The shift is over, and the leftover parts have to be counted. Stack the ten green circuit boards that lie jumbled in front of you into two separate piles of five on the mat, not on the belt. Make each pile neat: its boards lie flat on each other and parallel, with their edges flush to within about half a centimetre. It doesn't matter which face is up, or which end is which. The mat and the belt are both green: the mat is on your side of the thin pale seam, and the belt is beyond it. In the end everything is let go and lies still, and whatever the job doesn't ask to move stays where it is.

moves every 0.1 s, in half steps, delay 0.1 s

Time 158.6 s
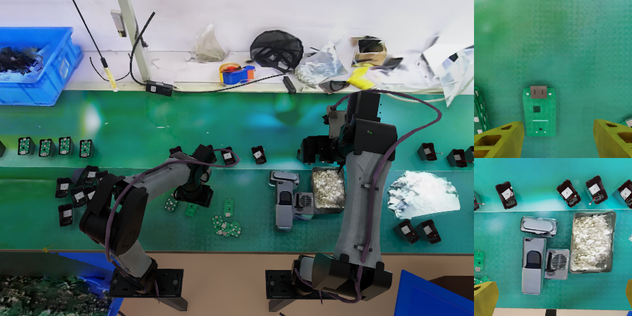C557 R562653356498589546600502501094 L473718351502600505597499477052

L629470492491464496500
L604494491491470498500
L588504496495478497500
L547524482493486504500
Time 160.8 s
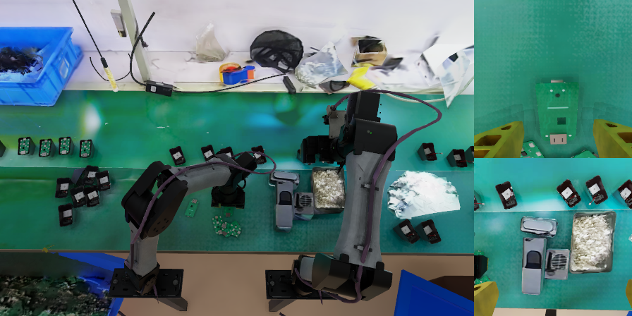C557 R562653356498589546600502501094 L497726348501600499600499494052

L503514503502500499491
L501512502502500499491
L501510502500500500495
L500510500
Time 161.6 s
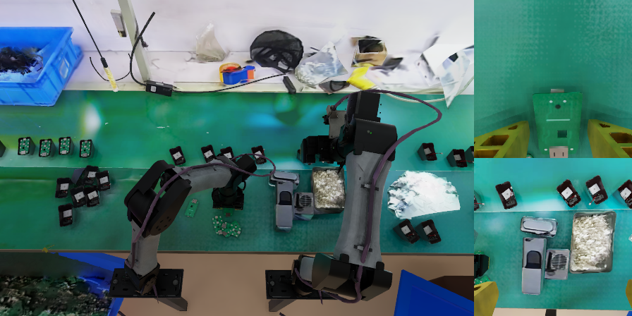C557 R562653356498589546600502501094 L497728348500600499600499494043

L498502501500502500481
L498502501500502500481
L498502501500502500489
L499502498500500500495
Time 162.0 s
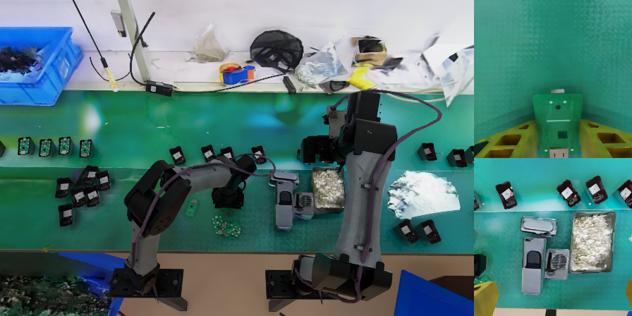C557 R562653356498589546600502501094 L497728349501600499600499494029

L499502498500500500495
L499502498500500500495
L499492498500502500505
L500482500
L494456500500504500500
L490428501502506499500
L454410499503516497500
L425396500507526494500
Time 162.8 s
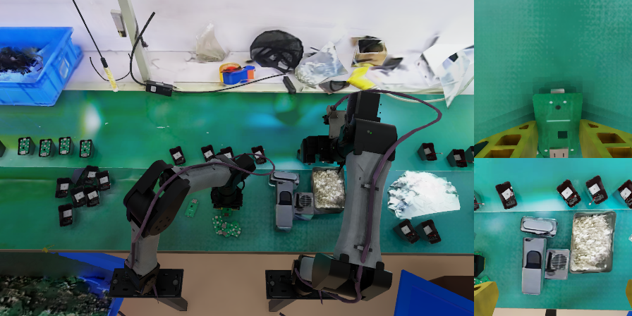C557 R562653356498589546600502501094 L495724348499600497600500493029

L397414496507534496500
L385446485504538499500
L405484481501534502500
L427504485502528501500
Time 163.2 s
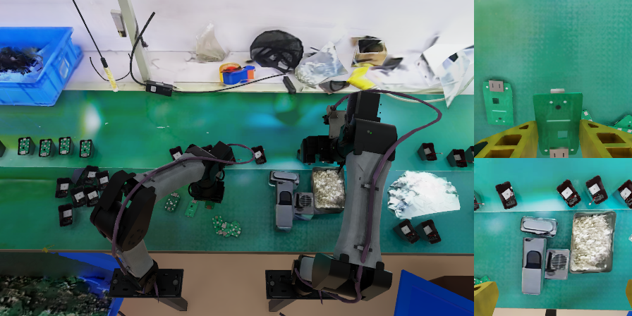C557 R562653356498589546600502501094 L480715349502600501599498484029

L460522491501522502500
L477532494497516503500
L495520505500512500500
L500510508502508499500
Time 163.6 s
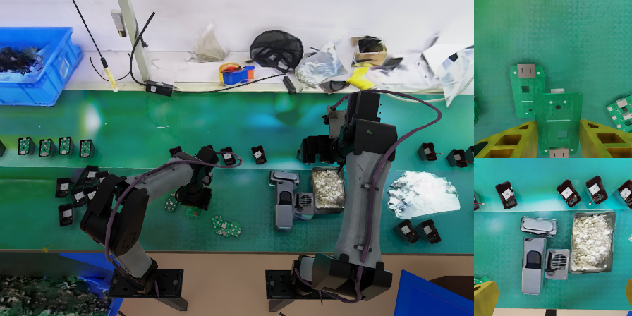C557 R562653356498589546600502501094 L471719345500600497597500476029

L502500506504506499500
L504496505504504499500
L501494504
L501494504
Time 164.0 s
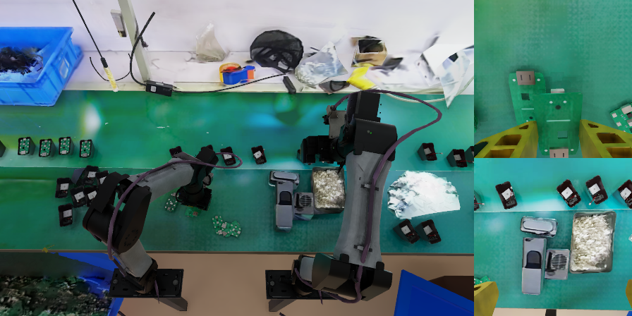C557 R562653356498589546600502501094 L471721346500600497597500475029

L501494504
L501494504
L501494504
L501494504
L501494502
L501494504
L501494504
L501494504
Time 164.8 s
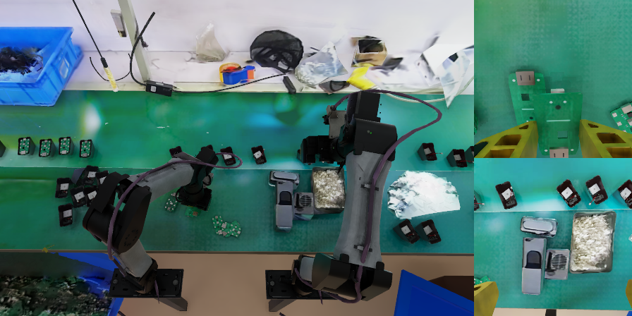C557 R562653356498589546600502501094 L471721346500600497596500474029

L501494504
L501494504
L501494504
L501494504
L503496503
L503496503
L503496503
L502496501
L502496501
L502496501
L502496501
L502496501
L491500505
L481504507
L468514511500502500500
L459526510
L468534503
L481540499
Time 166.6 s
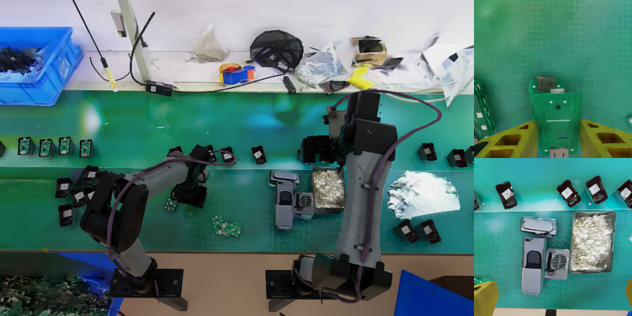C557 R562653356498589546600502501094 L466722348500600498597500474029

L493534498
L497532497
L496526495
L496522495
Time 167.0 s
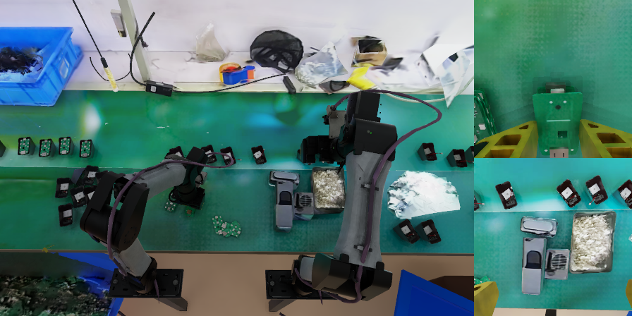C557 R562653356498589546600502501094 L466725349501600500596499473029

L496520493
L493520491494500502500
L493518490494500502500
L493518490494500502500
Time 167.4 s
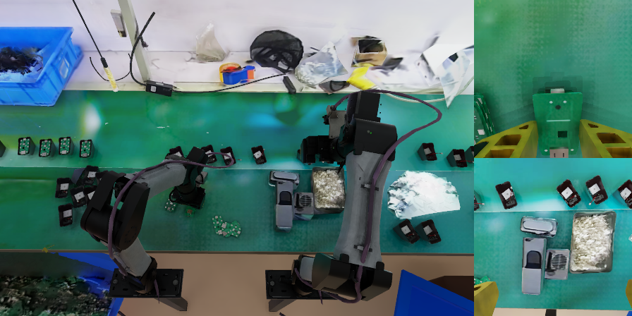C557 R562653356498589546600502501094 L466725349501600501596499472029

L495518489492500502500
L495516489494500502500
L495516489494500502500
L495516489494500502500
L495516489492498502500
L495516489494498502500
L495514491494498502500
L495512491494498502500
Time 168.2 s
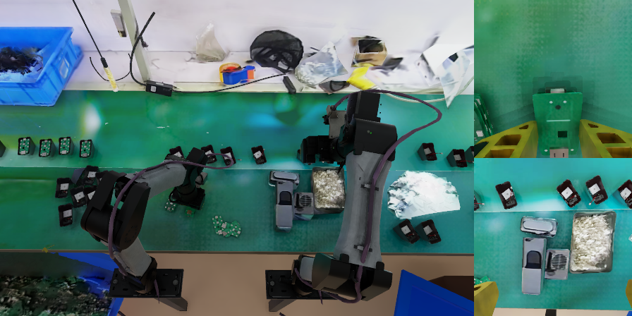C557 R562653356498589546600502501094 L465726349501600500596499472029

L496512493
L496512493
L496512493
L496512493
L496512493
L496510493
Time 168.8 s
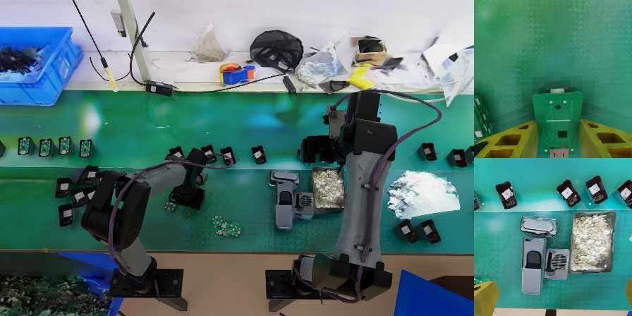C557 R562653356498589546600502501094 L465726349500600500596499472029

L498506494
hold
hold
hold
L501500498499500498523
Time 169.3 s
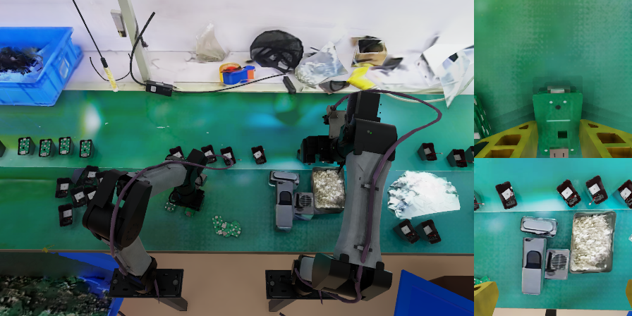C557 R562653356498589546600502501094 L465727348500600498596500472029

L501502498499500498523
L502500499500500500514
hold
hold
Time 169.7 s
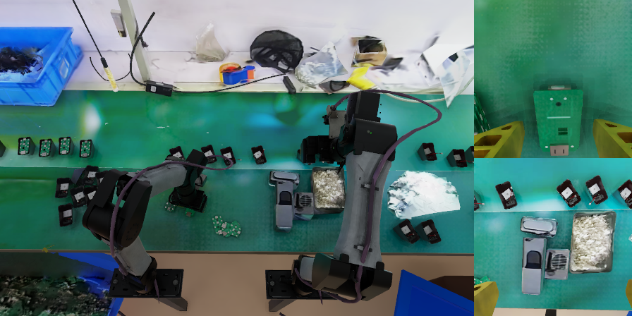C557 R562653356498589546600502501094 L465727348500600498596500472051

hold
L502482501
L502468501
L512446499499520498500
L522428496501538498500
L538426487503566495500
L551434473501590496500
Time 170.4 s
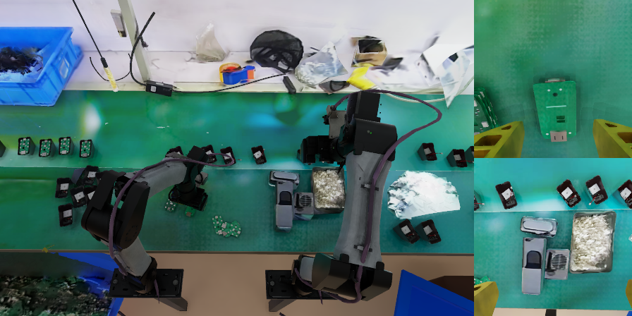C557 R562653356498589546600502501094 L466722348499600498594500465051

L560450462498610499500
L563460459498620499500
L562466462498628499500
L560470464500632500500
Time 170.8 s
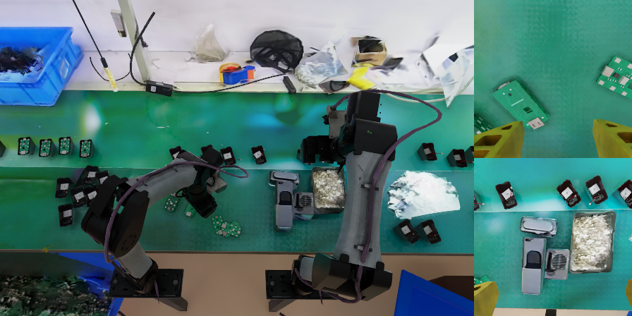C557 R562653356498589546600502501094 L475717343499600497564499423051

L560470470501632502500
L564474476503630503500
L567478479505620505500
L571482480505612505500
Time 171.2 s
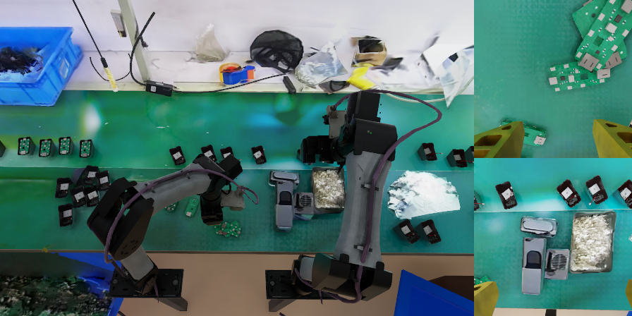C557 R562653356498589546600502501094 L485714338497600499506499400051

L577492472502586499500
L582502466498562492500
L551520460493536498500
L526532461492520500500
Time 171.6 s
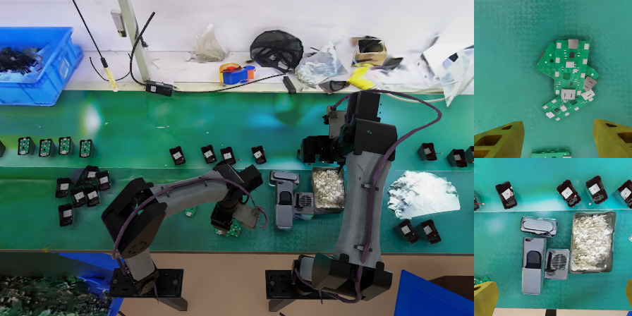C557 R562653356498589546600502501094 L496714333496600501464499407051

L509524479494506500500
L498514492
L499506498
L503502497
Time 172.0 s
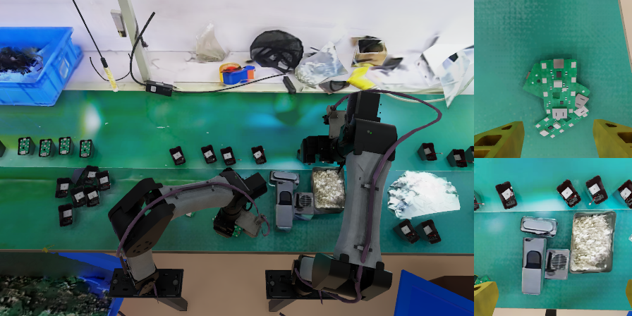C557 R562653356498589546600502501094 L498718330495600499460497408051

L503502497
L501500496
L501500496
L501500496
L500500494
L502500493
L501500496
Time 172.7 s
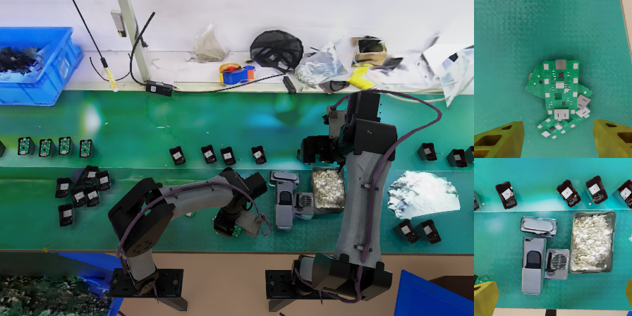C557 R562653356498589546600502501094 L498718331495600500460498408051

L501500496
L501500496
L501500496
L501500496
L501500496
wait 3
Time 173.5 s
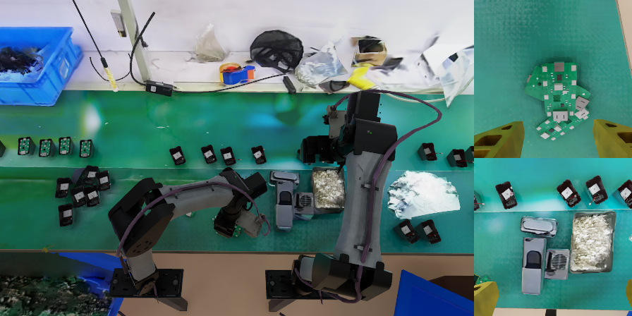C557 R562653356498589546600502501094 L498718330496600498459497409051

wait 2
L500510494
L504518486500502500500
L506528484
L509532487
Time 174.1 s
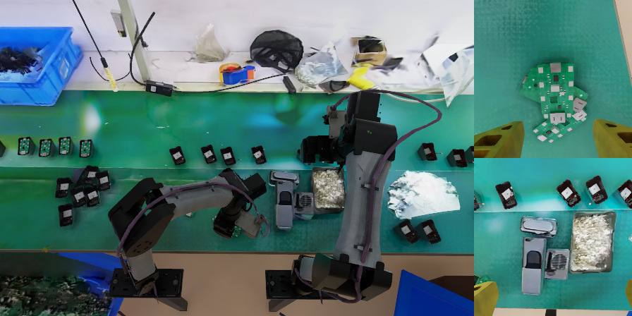C557 R562653356498589546600502501094 L497719329495600497459496409051

L510530497
L506528507501496498500
L507522509503496497500
L506518507
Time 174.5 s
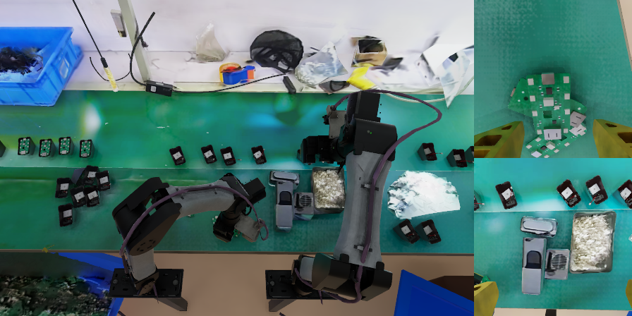C557 R562653356498589546600502501094 L497724328495600497458495409051

L505514505503496497491
L505512505503496497491
L504512505501496498495
L503510503
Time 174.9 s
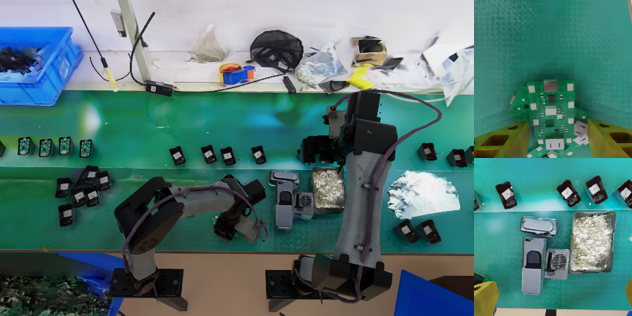C557 R562653356498589546600502501094 L498726329495600497458496409043

L503508503
L502506501
L502504501
L502504501
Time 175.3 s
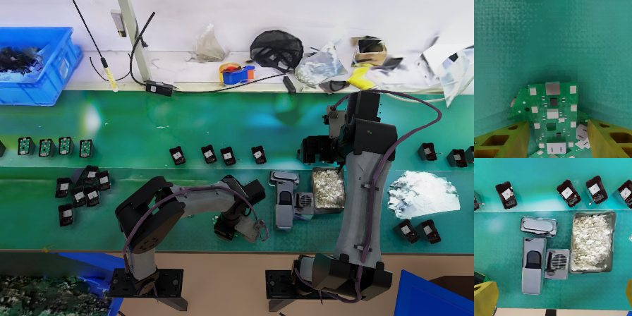C557 R562653356498589546600502501094 L498727329496600497459496409043

L502502501
L502502501
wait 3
L502504499
L500504500
L500504500500500500481
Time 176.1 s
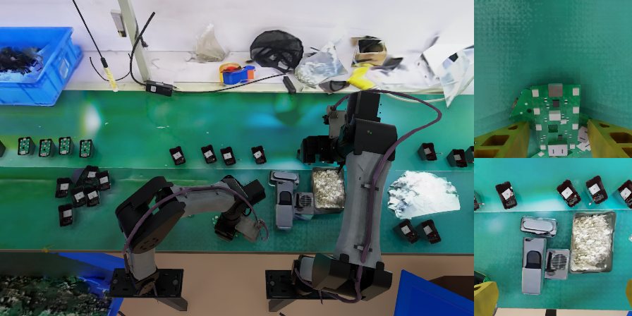C557 R562653356498589546600502501094 L498727329496600497460496409043

L500502500500500500481
L500502500501500502489
L500502500501500502495
L500502500501500502495
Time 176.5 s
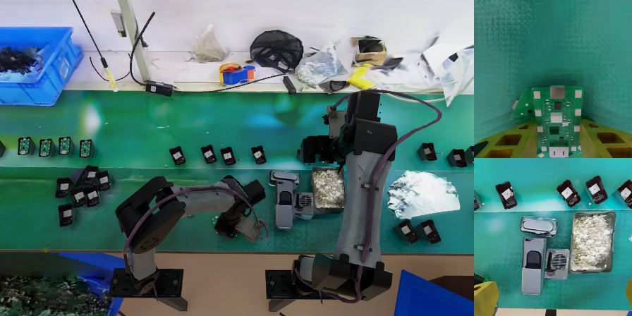C557 R562653356498589546600502501094 L498727329496600497460496408029

L500502500501500502495
L500490500501500502505
L500480500
L498462501500496500500
L497444503500490500500
L489434512503466497500
L480428518505442495500
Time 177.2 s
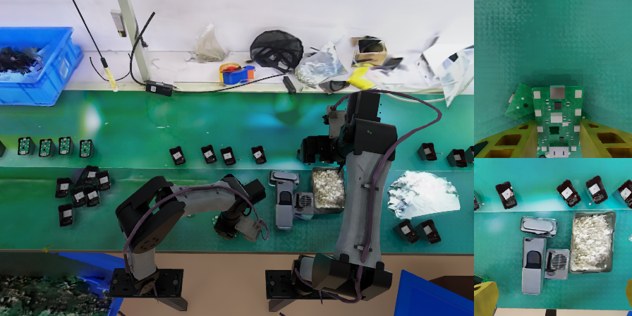C557 R562653356498589546600502501094 L497724329494600496465494407029

L467434524505418495500
L462442527505402495500
L458454529505390495500
L458460529505382495500
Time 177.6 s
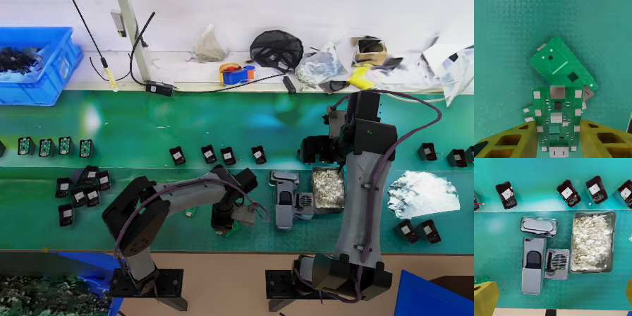C557 R562653356498589546600502501094 L492719333496600496501496400029

L454468528507378496500
L447476526506376498500
L443478527508378500500
L443476533513382501500
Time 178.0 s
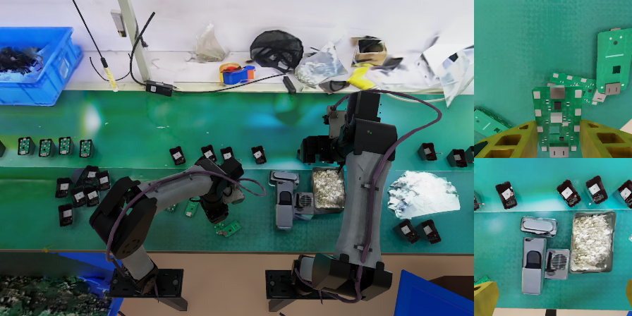C557 R562653356498589546600502501094 L484716338499600497558498418029

L443476535515394500500
L444478537516404499500
L452498530508432500500
L465518522503456497500
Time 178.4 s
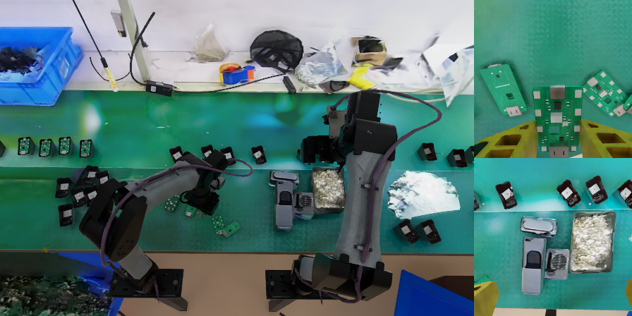C557 R562653356498589546600502501094 L476715342499600498591500459029

L476524517501478498500
L484524515503490497500
L492514515
L498504513506500498500
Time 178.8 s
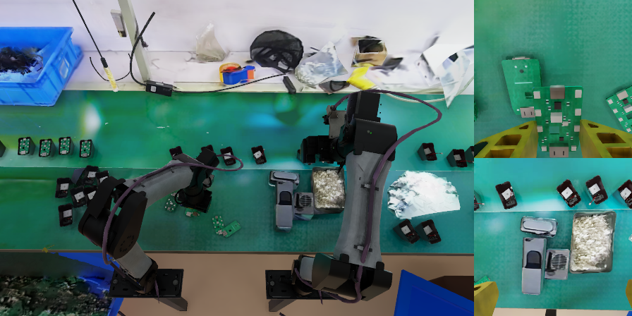C557 R562653356498589546600502501094 L471719343499600497596500473029

L501498512
L500496508
L500496508
L500494506
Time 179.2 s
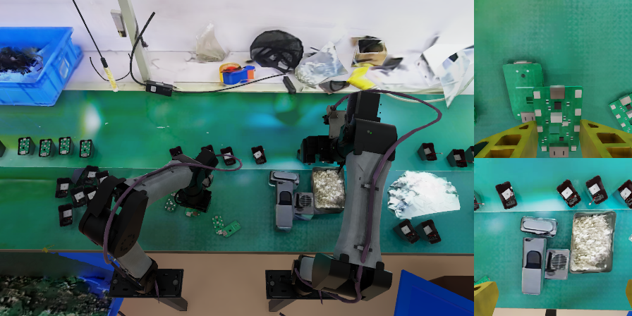C557 R562653356498589546600502501094 L471720344500600498596500473029

L500494506
L500494506
L500494506
L500494506
L500494506
L500494506
L499494504
L501494504
L501494504
L501494504
L501494504
L501494504
L501494504
L501494504
L501494504
L501496504
L501496504
L501498502
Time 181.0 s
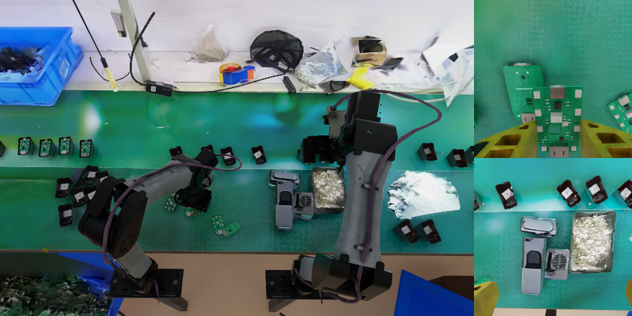C557 R562653356498589546600502501094 L471719344500600499596499472029

L499498502
L489502505
L477506508
L464516512
L455528511
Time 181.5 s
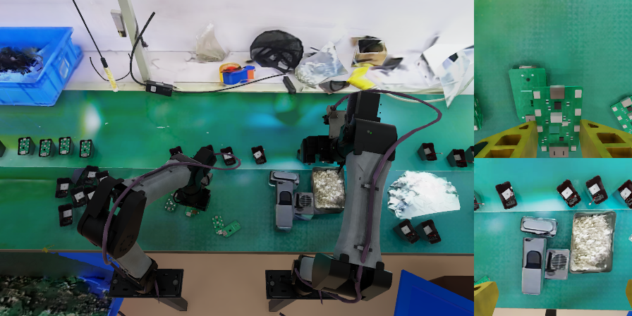C557 R562653356498589546600502501094 L469719346501600500596499473029

L466536504
L480540502
L494534500
L496532499
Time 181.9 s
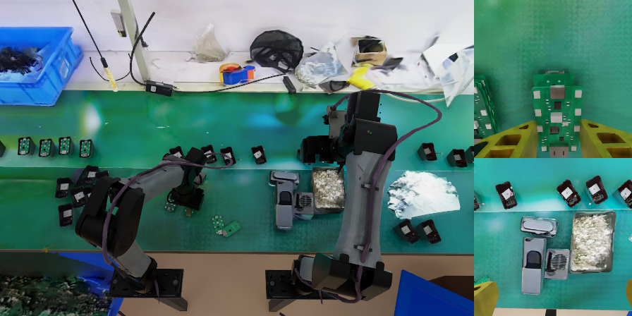C557 R562653356498589546600502501094 L465723347502600501596499473029

L495528495
L494524493
L493520491494500502500
L491520490492500502500
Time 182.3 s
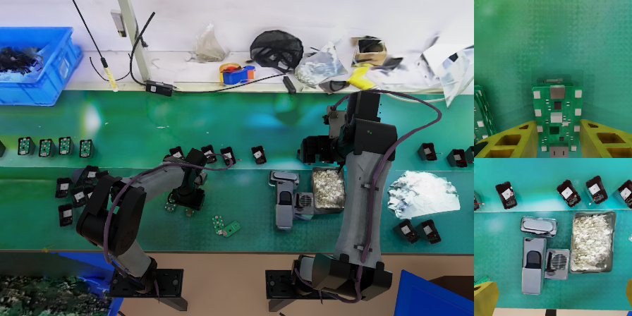C557 R562653356498589546600502501094 L466724348502600502596499472029

L490520488492498502500
L492520488492498502500
L494520487492498502500
L494520487492498502500
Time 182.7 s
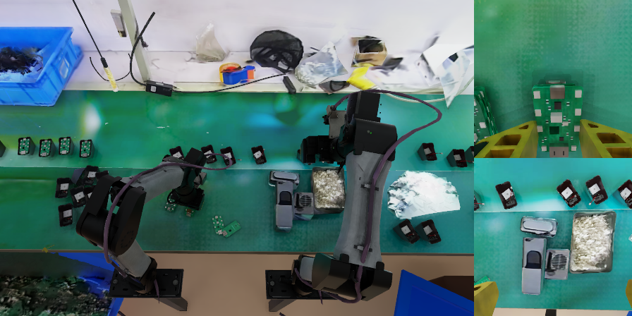C557 R562653356498589546600502501094 L465724348502600502596499472029

L494518487492498502500
L494518487492500502500
L494518487492498502500
L494518487492498502500
L494520487492498502500
L494518487492498502500
L494518487492498502500
L494518487492498502500
L494518487492498502500
L494518487492498502500
L495516489492498502500
L496510493
L499504496
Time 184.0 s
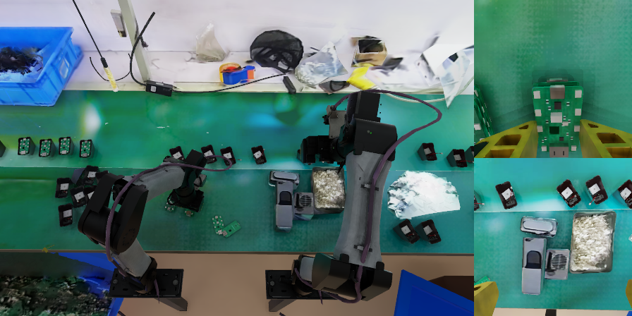C557 R562653356498589546600502501094 L464726347501600500596499472029

hold
hold
L499502498500500500523
L499502498500500500523
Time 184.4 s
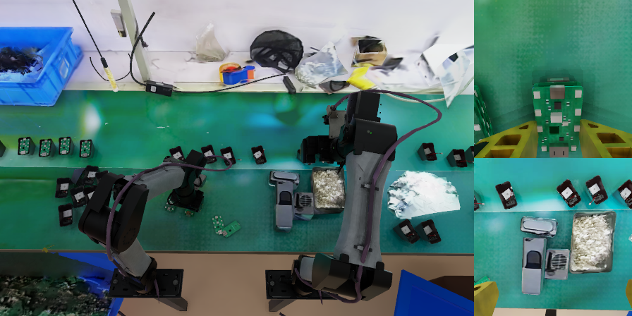C557 R562653356498589546600502501094 L464726347501600500596499472033

L499502498500500500515
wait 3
L500482500
L500464500
L530438487500518500500
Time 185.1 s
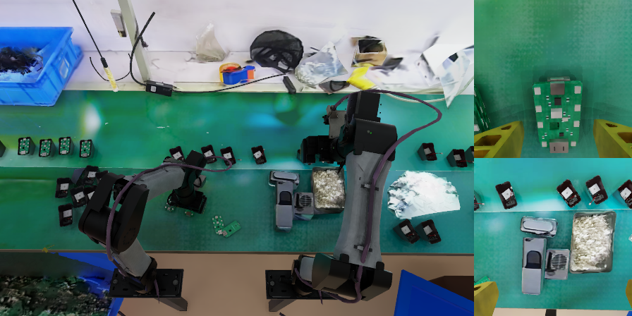C557 R562653356498589546600502501094 L464726347501600499596499472052

L562412476502536499500
L601412461504560499500
L623428442504576499500
L626452433502580499500
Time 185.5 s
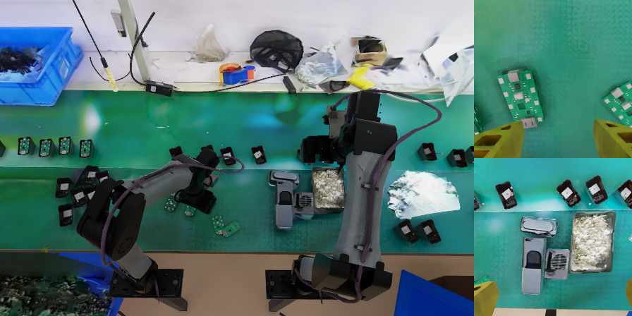C557 R562653356498589546600502501094 L475717344502600501589499454052

L627464435502580499500
L612484449502562499500
L599504459502544499500
L554524464499524502500
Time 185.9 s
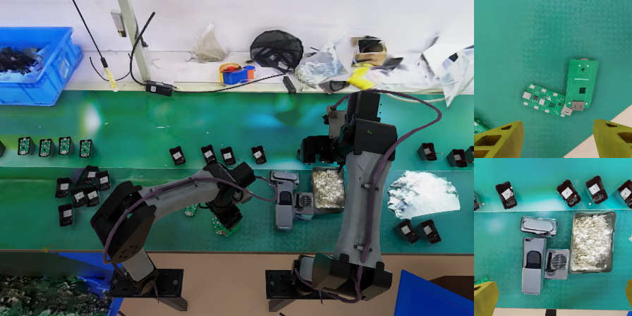C557 R562653356498589546600502501094 L497713332502600501562499422052

L524536466497512505500
L504522486499502502500
L496514499499496502500
L498504507
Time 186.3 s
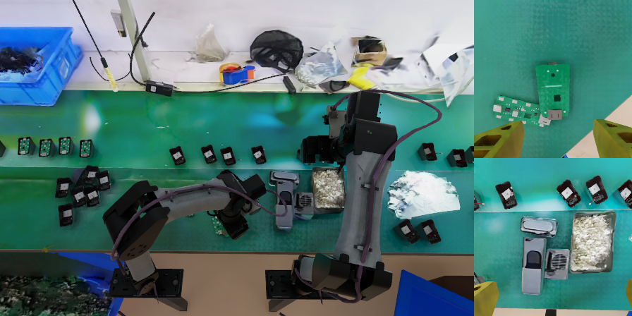C557 R562653356498589546600502501094 L499718328499600498558499419052

L502502506
L501502504
L503502503
hold
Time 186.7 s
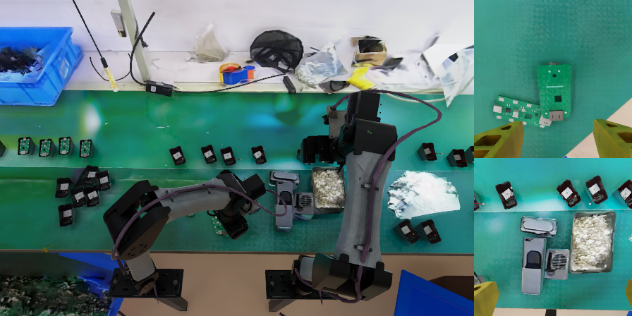C557 R562653356498589546600502501094 L499718328500600499558499419052

L503512503
L504522505
L504532505
L502538506
L504534505
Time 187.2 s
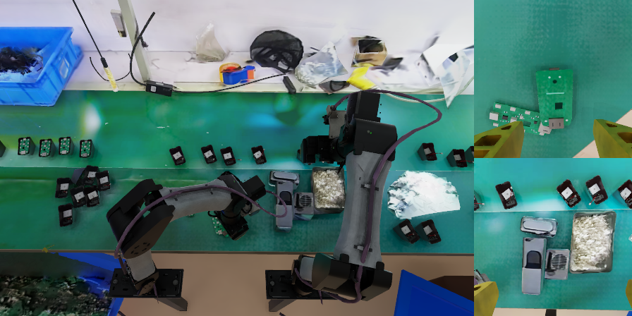C557 R562653356498589546600502501094 L499721329499600498559499419052

L504530507
L506522507
L504518505
L503516503502500499491
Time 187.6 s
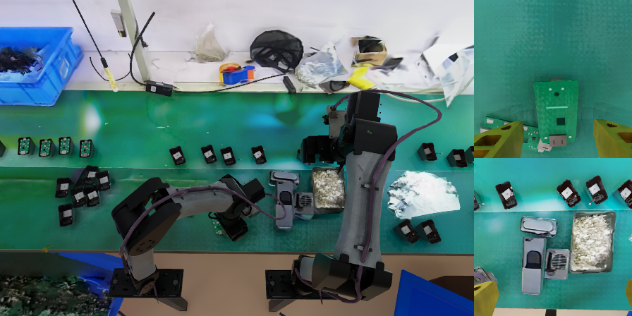C557 R562653356498589546600502501094 L499725329499600498559499419052

L503514503502500499491
L501512502500500500495
L501510502
L501508502
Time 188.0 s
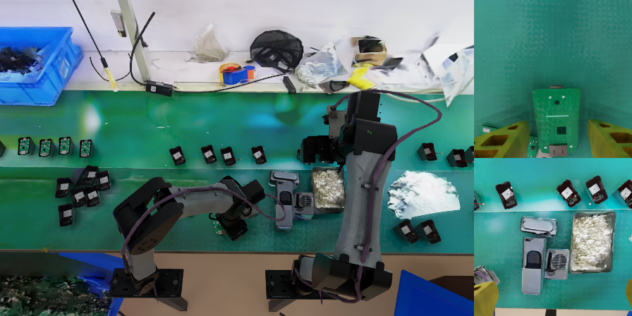C557 R562653356498589546600502501094 L499727329500600499559499419043

L501506502
L501504502
hold
hold
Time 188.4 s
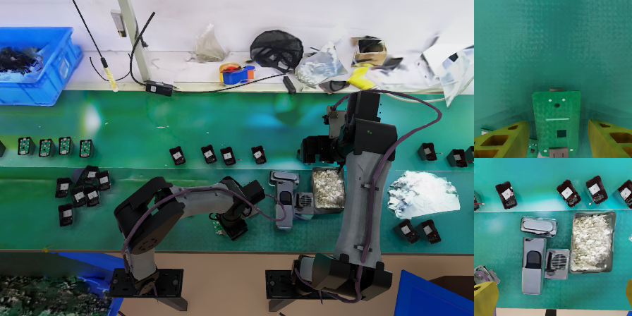C557 R562653356498589546600502501094 L499728329500600499559499419043

L498504501
L498506501
L498504501501500502480
L498504501501500502480
L498504501501500502490
L500502500501500502495
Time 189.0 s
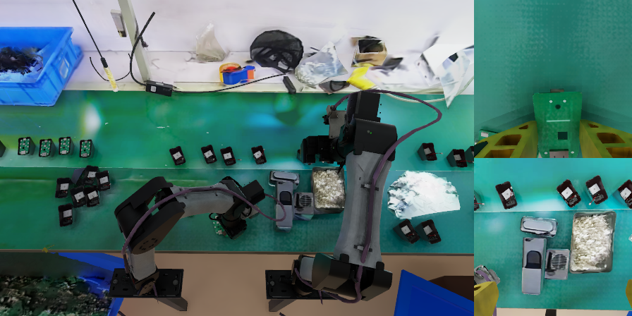C557 R562653356498589546600502501094 L499728329500600499559499419029

L500502500500500500495
L500502500500500500495
L500490500500500500505
L498478501
L491446505500488500500
L487414512501476498500
L452398536504450493500
L421398558507428490500
